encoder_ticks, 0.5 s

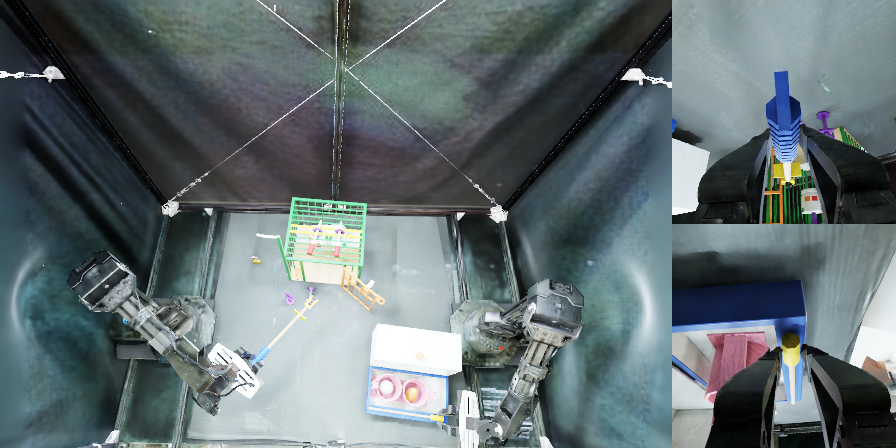R joints 73 -4 45 -34 49 -75, -240 -302 58, 5 41 -91, -99 15 1, 13. L joints -39 -15 32 22 71 82, -104 201 163, 26 -26 -93, 63 77 -4, 20. Camera -216 10 1234, 44 -1 -90, 1 -100 2
2881,2004,2564,1666,2607,1199,13,1599,1875,2415,2302,2858,2977,20

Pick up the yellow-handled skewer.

2876,1967,2531,1696,2669,1154,0,1489,1768,2412,2307,3033,2756,0
